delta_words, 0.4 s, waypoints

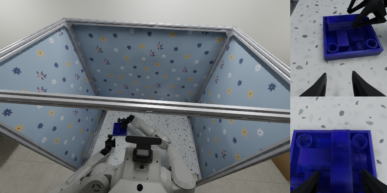R -260 1277 675, -69 73 -4, -6 0 100, 60. L -314 1239 498, 5 55 83, 100 0 -6, 36. Camera 1347, 2 74 67, 100 -2 0

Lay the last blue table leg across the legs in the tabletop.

R right 40 up 49 near 9 tipaway 1 cw 7 tipleft 1 open 1 L right 0 close 1
